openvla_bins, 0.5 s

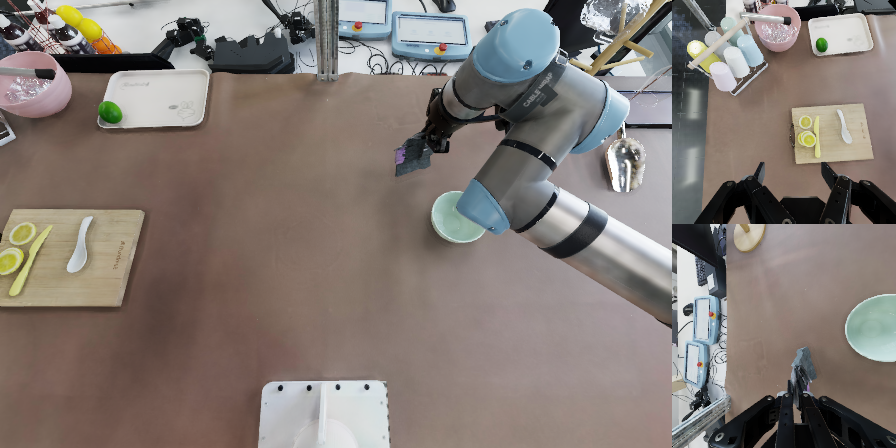R 205 -203 630, -2 1 100, 2 100 -1, 9. L -854 -1 421, -2 21 98, 100 7 0, 87. Camera 689, 1 -35 -94

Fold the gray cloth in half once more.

128 128 128 128 128 128 0 128 128 128 128 128 128 254
